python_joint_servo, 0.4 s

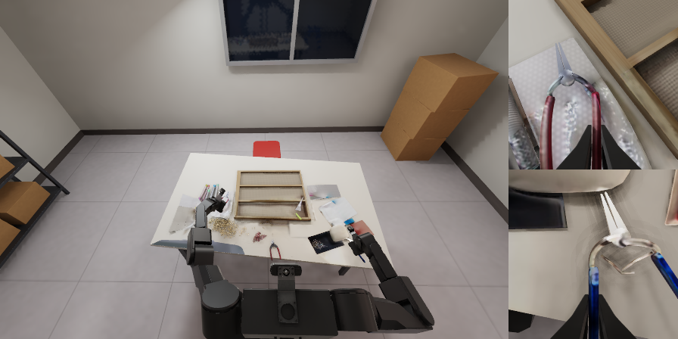R joints -6 53 12 -94 -47 7 85, 345 -444 45, 9 -8 -99, 29 -95 11, 8. L joints 49 -25 -14 36 22 -45 -42, 644 311 60, 55 -36 -75, -55 -83 -1, 8. Camera -122 73 1216, 68 3 -74, 1 -100 -3
right.servo_j([-0.105, 0.930, 0.204, -1.642, -0.822, 0.122, 1.480])
right.gripper.move(0.008)
left.servo_j([0.854, -0.436, -0.250, 0.636, 0.381, -0.782, -0.731])
left.gripper.move(0.008)

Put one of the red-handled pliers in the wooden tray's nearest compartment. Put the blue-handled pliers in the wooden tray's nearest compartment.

right.servo_j([0.003, 1.092, 0.196, -1.720, -0.934, 0.070, 1.378])
right.gripper.move(0.000)
left.servo_j([0.840, -0.444, -0.240, 0.649, 0.389, -0.777, -0.723])
left.gripper.move(0.000)
